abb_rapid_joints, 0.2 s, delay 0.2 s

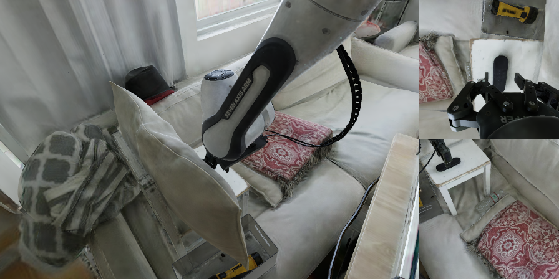R joints 32 42 -12 -117 26 157 14, 547 198 336, 1 6 -100, 25 97 6, 64. Camera 253 535 925, 49 -52 -69, -77 -64 -6
MoveAbsJ [32.5,41.7,-11.8,-116.7,26.0,157.4,13.6], vmax, fine, tool0;
g_MoveTo 63.7;

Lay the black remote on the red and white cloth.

MoveAbsJ [31.4,46.7,-10.7,-112.6,26.4,158.5,13.4], vmax, fine, tool0;
g_MoveTo 64.4;
